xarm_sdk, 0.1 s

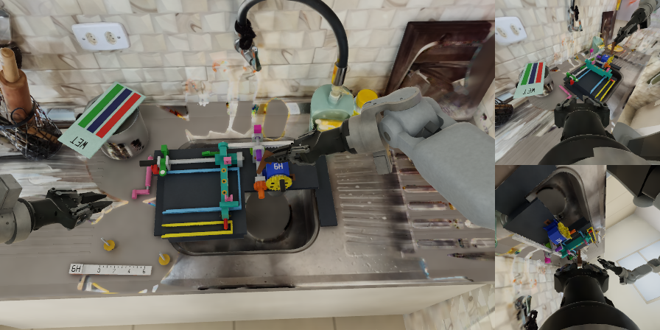R 540 -126 227, 9 83 -55, -84 35 40, 14. L 472 234 186, 48 -53 -70, -72 -69 3, 21. Camera 126 -62 952, 48 -2 -88, -4 -100 0
right.set_servo_cartesian([539.6, -126.3, 227.2, 143.7, 47.1, -141.0])
right.set_gripper_position(113)
left.set_servo_cartesian([472.5, 234.0, 185.5, 177.3, -45.3, -44.3])
left.set_gripper_position(174)

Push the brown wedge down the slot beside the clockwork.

right.set_servo_cartesian([555.8, -163.9, 216.5, 160.6, 49.1, -116.9])
right.set_gripper_position(0)
left.set_servo_cartesian([467.7, 296.2, 164.1, 180.1, -39.4, -39.9])
